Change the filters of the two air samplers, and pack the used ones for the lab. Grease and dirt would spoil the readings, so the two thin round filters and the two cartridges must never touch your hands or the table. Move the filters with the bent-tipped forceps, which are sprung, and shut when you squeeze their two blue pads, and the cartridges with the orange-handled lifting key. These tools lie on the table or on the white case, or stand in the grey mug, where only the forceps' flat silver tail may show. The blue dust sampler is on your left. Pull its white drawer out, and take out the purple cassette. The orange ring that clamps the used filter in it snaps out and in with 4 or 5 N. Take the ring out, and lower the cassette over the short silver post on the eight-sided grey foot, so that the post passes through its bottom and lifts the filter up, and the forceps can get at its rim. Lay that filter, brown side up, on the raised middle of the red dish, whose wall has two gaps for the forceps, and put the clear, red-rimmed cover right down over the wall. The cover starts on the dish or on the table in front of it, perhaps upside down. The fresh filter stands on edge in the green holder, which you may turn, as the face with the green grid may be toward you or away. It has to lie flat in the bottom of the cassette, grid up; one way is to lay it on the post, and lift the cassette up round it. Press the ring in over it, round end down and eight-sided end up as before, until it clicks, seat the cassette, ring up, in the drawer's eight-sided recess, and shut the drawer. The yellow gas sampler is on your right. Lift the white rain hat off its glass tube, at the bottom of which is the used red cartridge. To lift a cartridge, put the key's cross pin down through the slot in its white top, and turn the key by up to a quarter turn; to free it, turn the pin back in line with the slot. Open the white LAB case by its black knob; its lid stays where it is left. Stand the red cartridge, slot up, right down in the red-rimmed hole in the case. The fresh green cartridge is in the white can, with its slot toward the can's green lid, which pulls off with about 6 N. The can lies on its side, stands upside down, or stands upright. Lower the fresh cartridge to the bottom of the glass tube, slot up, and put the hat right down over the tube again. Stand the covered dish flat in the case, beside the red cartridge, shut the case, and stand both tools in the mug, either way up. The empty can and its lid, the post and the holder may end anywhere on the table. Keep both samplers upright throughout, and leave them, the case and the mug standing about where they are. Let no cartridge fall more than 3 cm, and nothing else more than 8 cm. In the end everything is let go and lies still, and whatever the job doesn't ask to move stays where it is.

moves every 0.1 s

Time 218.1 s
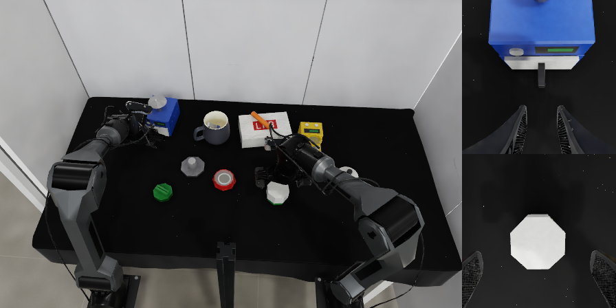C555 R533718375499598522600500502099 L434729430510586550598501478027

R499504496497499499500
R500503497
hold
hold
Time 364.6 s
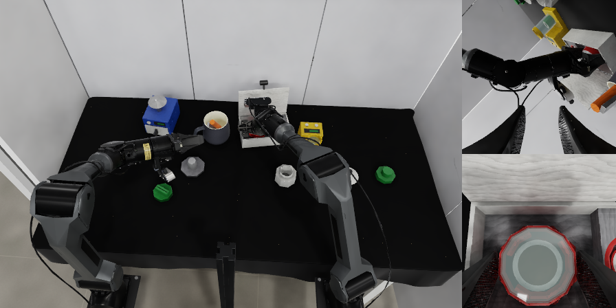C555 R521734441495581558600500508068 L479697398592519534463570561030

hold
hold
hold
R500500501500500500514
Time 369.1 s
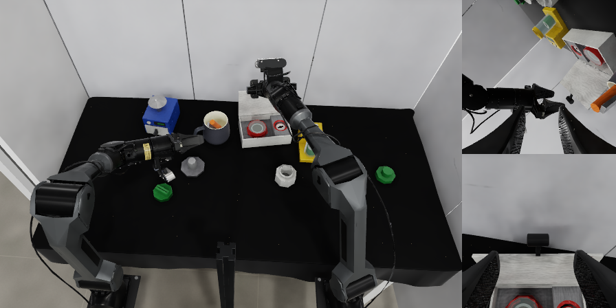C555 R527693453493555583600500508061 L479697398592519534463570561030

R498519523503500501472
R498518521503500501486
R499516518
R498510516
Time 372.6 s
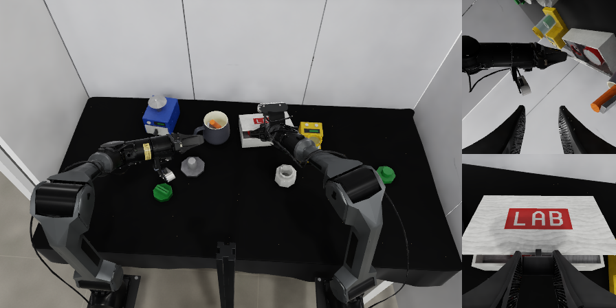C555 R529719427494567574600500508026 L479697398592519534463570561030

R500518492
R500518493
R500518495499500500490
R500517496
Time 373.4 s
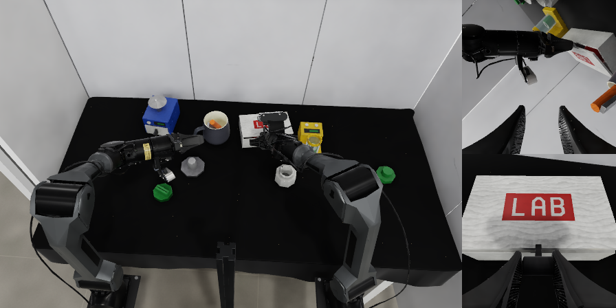C555 R530726425494568573600500508026 L479697398592519534463570561030

R499514498
R500512498
R499510498
R500506499
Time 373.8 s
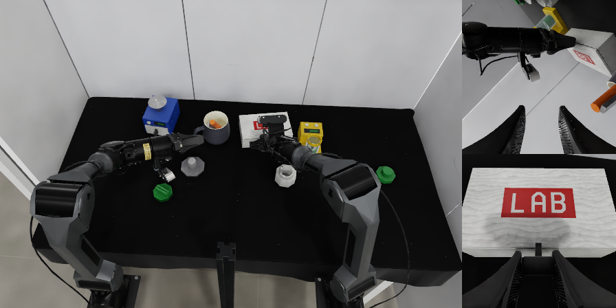C555 R530728425494568573600500508026 L479697398592519534463570561030

R500505499
R500505499
R500505499
R500504499
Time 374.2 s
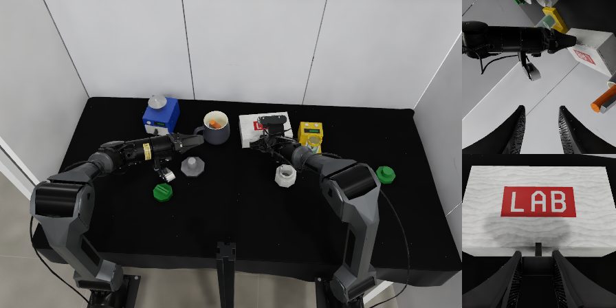C555 R530729425494568573600500508026 L479697398592519534463570561030

R499502499499499500514
R499502499499499500514
R499502499500500500509
hold
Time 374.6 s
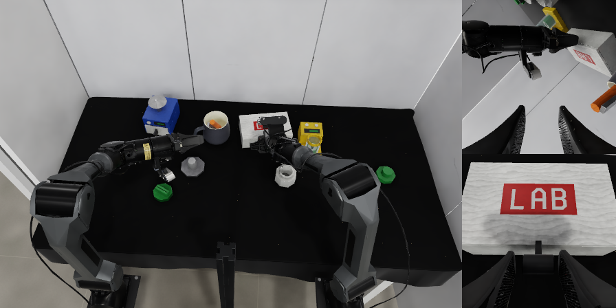C555 R530729424494569572600501508039 L479697398592519534463570561030

hold
hold
hold
hold
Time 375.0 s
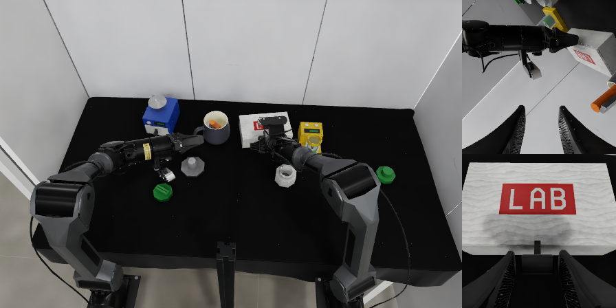C555 R530729424494569572600501508039 L479697398592519534463570561030

hold
hold
R501492493
R502486486
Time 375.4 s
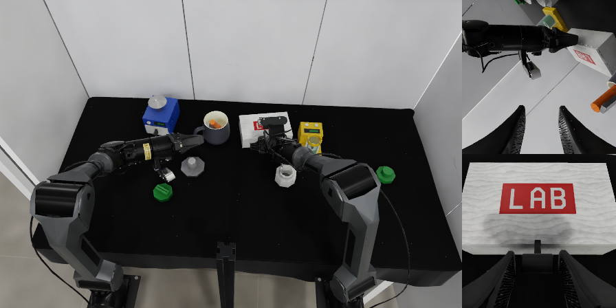C555 R530729424494569572600501508039 L479697398592519534463570561030

R503480480
R503477478
R517484477499504500505
R530492478498507500505
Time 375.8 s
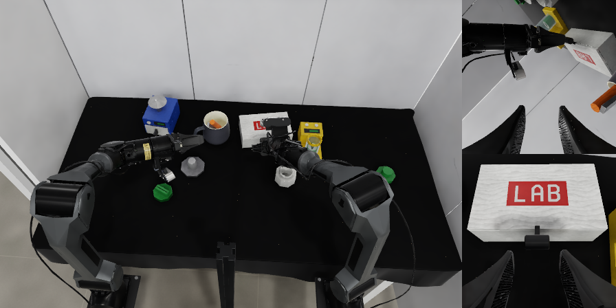C555 R532723417494569572600502507042 L479697398592519534463570561030

R537497479497509499500
R542498480497511500500
R544498481497512500500
R542498481497511500500
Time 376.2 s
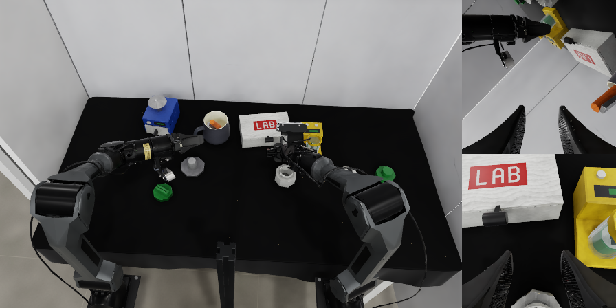C555 R544723410501571570600502496043 L479697398592519534463570561030

R542498481496511500508
R543499480496511500508
R541499480497510500500
R542499479497510500500
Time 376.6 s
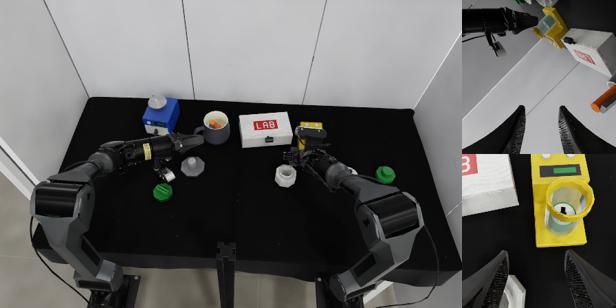C555 R557723404510574567599501484051 L479697398592519534463570561030

R542499479497511500500
R540499480496510500500
R540500479496510500505
R540500479496510500505
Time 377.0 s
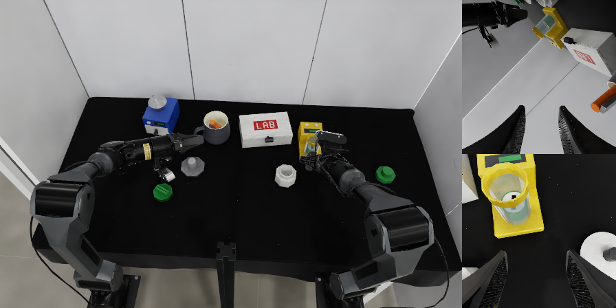C555 R570723397517576562596501473054 L479697398592519534463570561030

R538500479497510500500
R527500485498507500500
R522500487498505500500
R520499489498505500500
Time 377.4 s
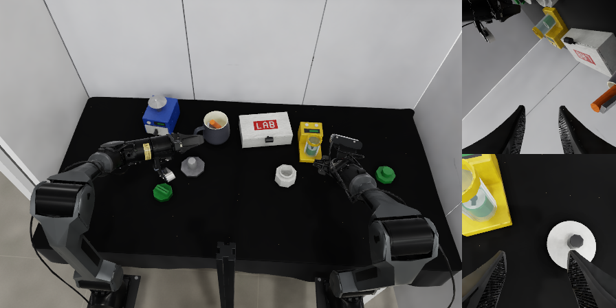C555 R579723393522578559594501465055 L479697398592519534463570561030

R519499489498505500500
R517499490498504500500
R514500491498503500500
R511500492
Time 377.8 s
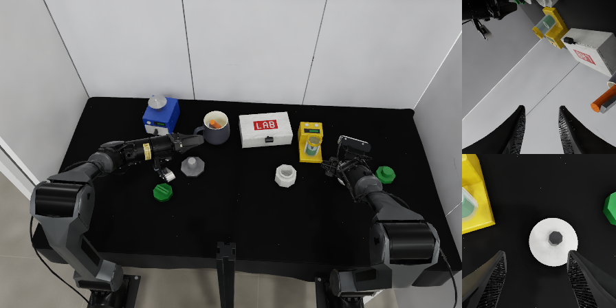C555 R584723391524579557592500461055 L479697398592519534463570561030

R510500492499503500500
R510499493
R510499493499503500500
R509499494
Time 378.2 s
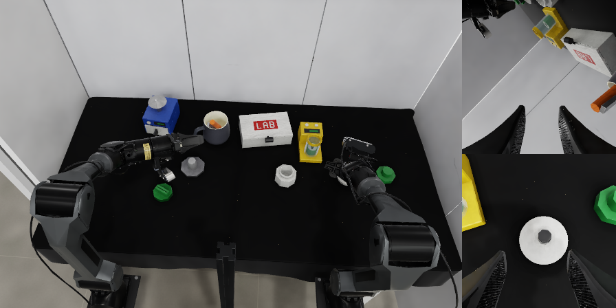C555 R587723389525579555591500459055 L479697398592519534463570561030

R506499495
R504499496
R502499497
R502499497
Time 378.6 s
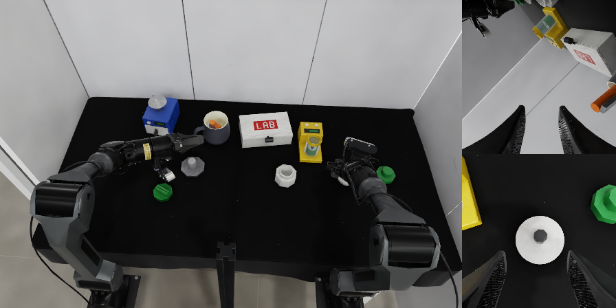C555 R587723388525579555591500459055 L479697398592519534463570561030

R502499497
R502499497
R501500498
hold
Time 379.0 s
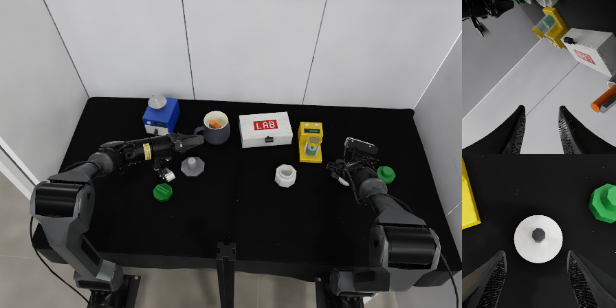C555 R588723388526580555591500458055 L479697398592519534463570561030

hold
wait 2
R504511509501501501474
R508522518501501501474
R507523520501500501487
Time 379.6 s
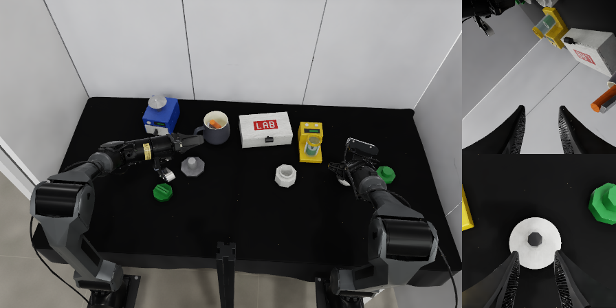C555 R590727390526580554590499457030 L479697398592519534463570561030

R505521519
R504518518
R502513515
R501509513
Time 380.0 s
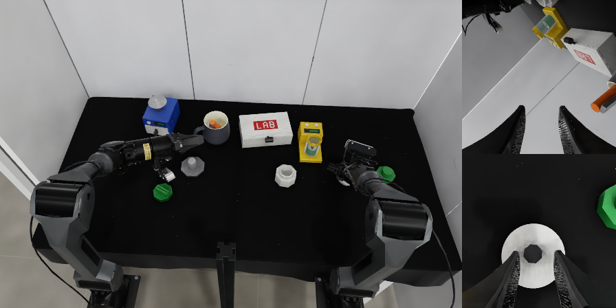C555 R592733393526580554590499457030 L479697398592519534463570561030

R500503510
R499501509
R499499508
R498499507
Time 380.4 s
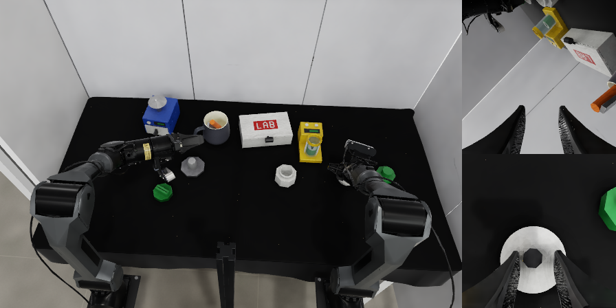C555 R592734394526580554590499457030 L479697398592519534463570561030

R498499507
R498499507
R498499505501500500479
R499500503501500500479
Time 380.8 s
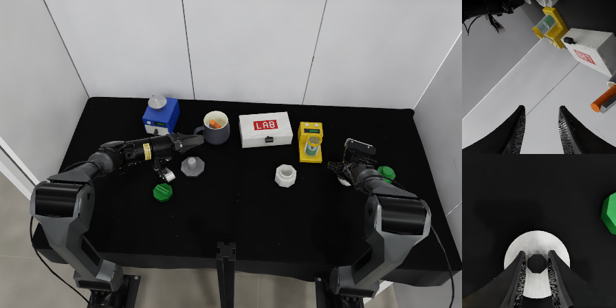C555 R592733395526580555590500457017 L479697398592519534463570561030

R499500502500500500490
R499500501500500500493
R499501500500500500493
R499501499500500500493
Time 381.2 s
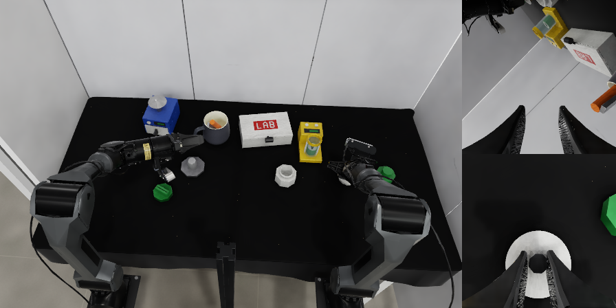C555 R592733396526579555590500457016 L479697398592519534463570561030

hold
hold
R499494499
R499488499
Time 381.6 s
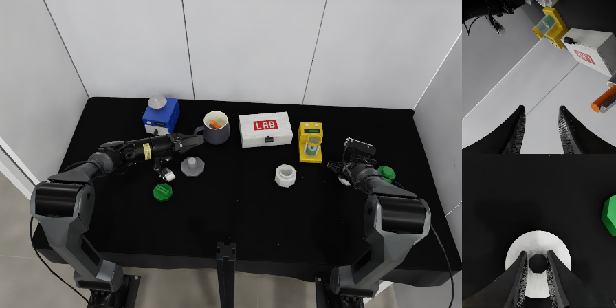C555 R592733396526579555590500457016 L479697398592519534463570561030

R500475499
R501462499
R493448504500497499490
R484441507500494500490
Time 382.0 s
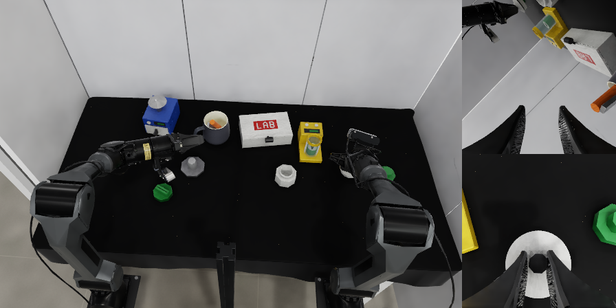C555 R591721397525579555591500458016 L479697398592519534463570561030

R470444514500493500490
R460450519500493500490
R459464520499495500490
R463476519499497501490
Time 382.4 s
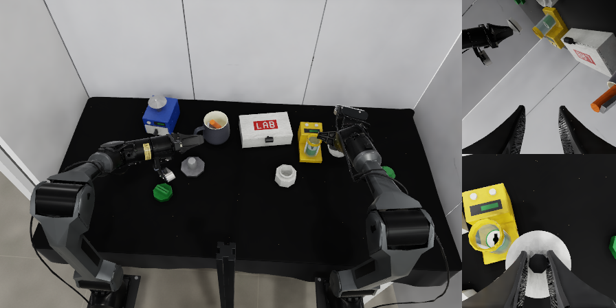C555 R579706404521578559594501466016 L479697398592519534463570561030

R469487516498498501490
R478491512
R484499509499498499490
R488505507
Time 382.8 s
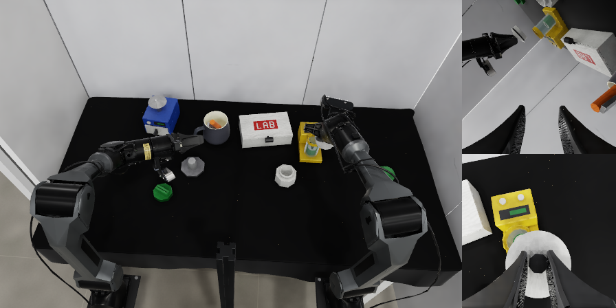C555 R569704409518580558595501469016 L479697398592519534463570561030

R490508506500498499490
R491507507
R492504507501498500490
R493504506
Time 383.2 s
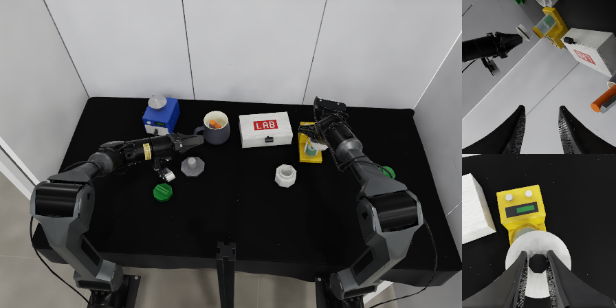C555 R566707411517580557596500471016 L479697398592519534463570561030

R493503505501498500490
R493502505
R494502506502498500490
R495501505
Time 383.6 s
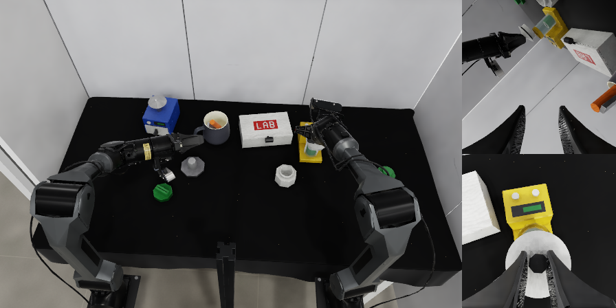C555 R564709412516580558596500473016 L479697398592519534463570561030

R497500503
R499499502
hold
hold
R501499505
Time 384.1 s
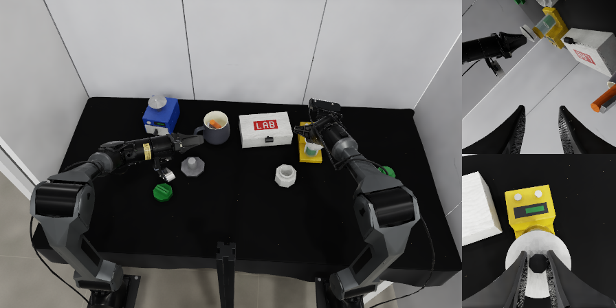C555 R564709413516580558596500473016 L479697398592519534463570561030

R502499509
R503498511
R503496512
R504496511
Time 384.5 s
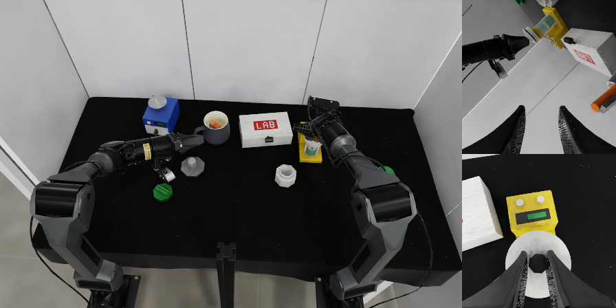C555 R564709416516580558596500474016 L479697398592519534463570561030

R504497510501500500490
R505497509
R504497507
R503497505
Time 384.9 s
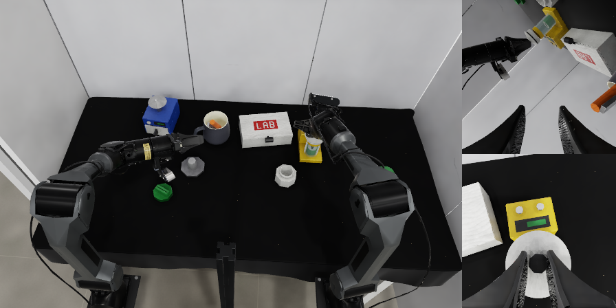C555 R565709418516579559596500474016 L479697398592519534463570561030

R502497503
R502497502
R502497501
R502498501
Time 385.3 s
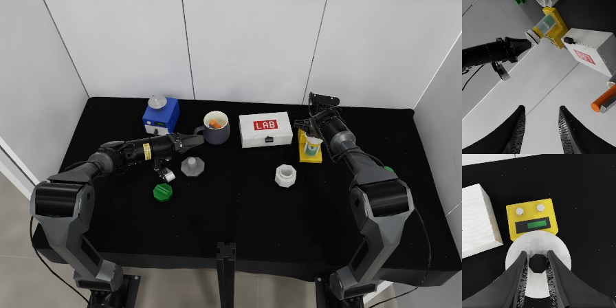C555 R565709419516579559596500474016 L479697398592519534463570561030

R502498501
R501498501
R501499500
hold
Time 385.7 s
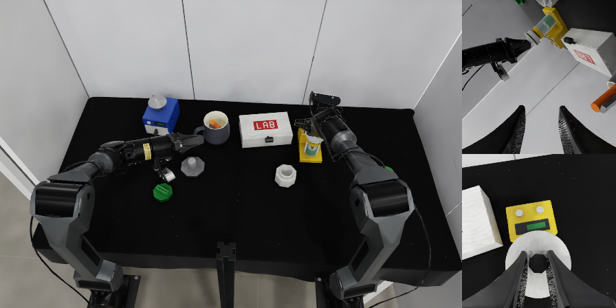C555 R565709419516579559596500474016 L479697398592519534463570561030

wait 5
R501503502492500502490
R502506505485500503490
R502509504484500503490
R501512500487499502490
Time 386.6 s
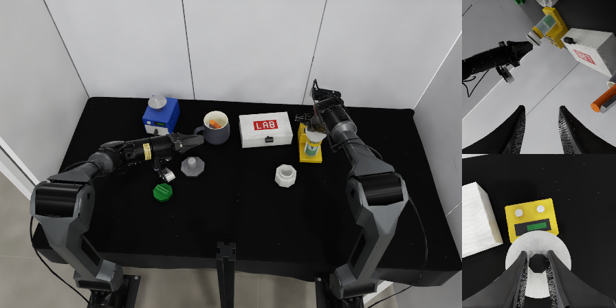C555 R565710421513586550596500474016 L479697398592519534463570561030

R500509496492499501490
R499505495496500500490
R499502495
R498501495
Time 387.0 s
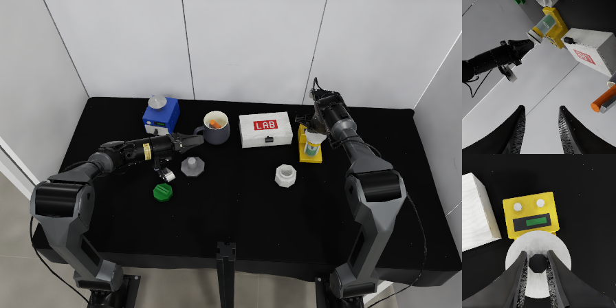C555 R565711421512588546597500474016 L479697398592519534463570561030

R498502494502500499490
R499503493505500499490
R498502495508500498490
R498502495509500497490
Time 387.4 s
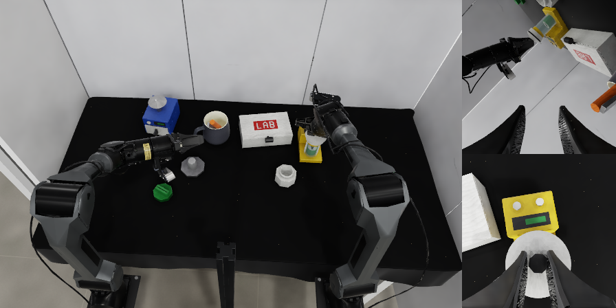C555 R565712419513585552597501474016 L479697398592519534463570561030

R498502495509500497490
R498502496510500497490
R499502497506501498490
R500503499503501499490
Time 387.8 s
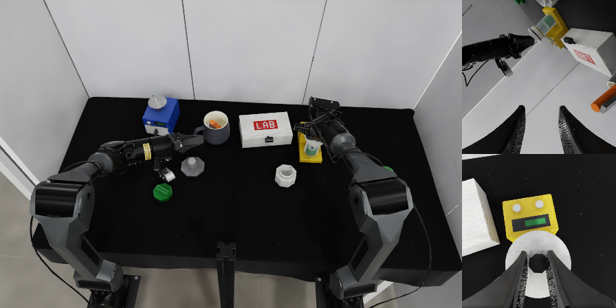C555 R565713419516579559597500474016 L479697398592519534463570561030

R501503500
R501504500
R500503500
R499502499
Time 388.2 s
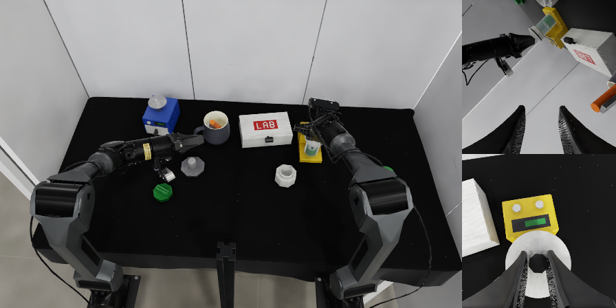C555 R565714419516579559597500474016 L479697398592519534463570561030

R499502499
R500502499
hold
hold
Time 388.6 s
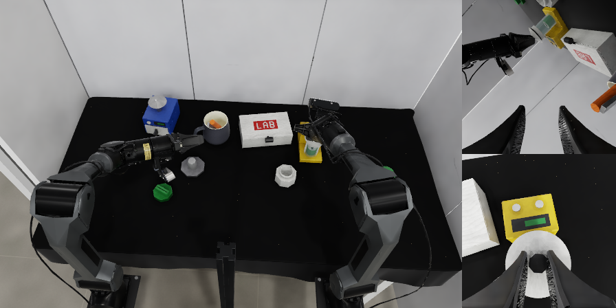C555 R565714419516579559597500474016 L479697398592519534463570561030

R500501500500500500514
R500501500500500500514
R500500500500500500510
hold
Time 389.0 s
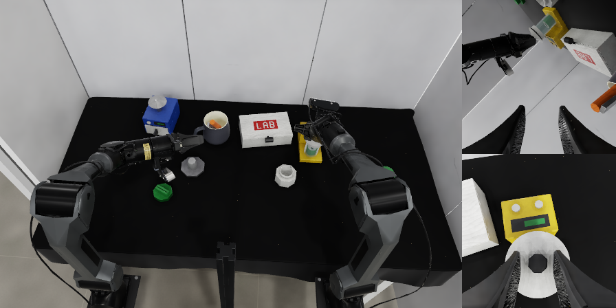C555 R565714419516579559597500474029 L479697398592519534463570561030

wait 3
R498492493
R496483486
R495475480
R494472477
